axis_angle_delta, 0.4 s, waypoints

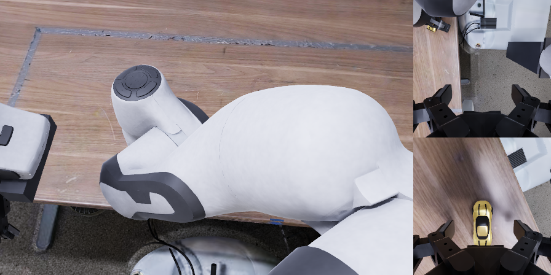R 486 111 26, -1 0 -100, -89 45 0, 85. L 324 250 294, -3 1 -100, -100 -1 3, 85. Camera 175 -17 814, 46 5 -89, 10 -99 0

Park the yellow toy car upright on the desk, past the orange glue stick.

right position: 0.3 0.1 -0.4; rotation: -0.03 -1.00 0.00 0.3; gripper: 4.5
